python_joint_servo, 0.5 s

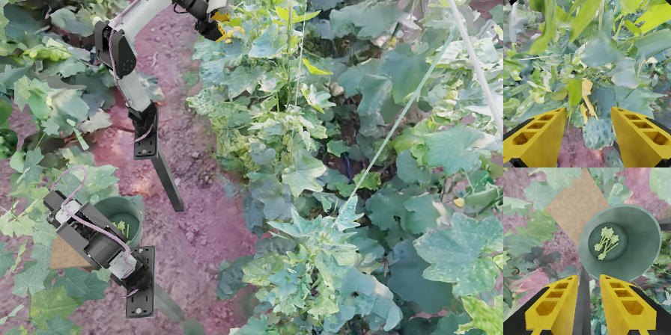R joints 136 83 34 -31 -1 -7, -169 -99 737, -13 10 -99, 60 80 0, 29. L joints 47 87 93 -68 39 47, 306 437 1024, 70 -16 -69, -19 -98 3, 60. Camera 324 -575 2046, 2 45 -89, 100 -8 -2
right.servo_j([2.369, 1.446, 0.590, -0.545, -0.019, -0.124])
right.gripper.move(0.029)
left.servo_j([0.821, 1.520, 1.614, -1.184, 0.676, 0.824])
left.gripper.move(0.060)

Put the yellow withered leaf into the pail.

right.servo_j([2.696, 1.356, 0.652, -0.774, 0.000, 0.011])
right.gripper.move(0.030)
left.servo_j([0.741, 1.512, 1.504, -0.995, 0.626, 0.721])
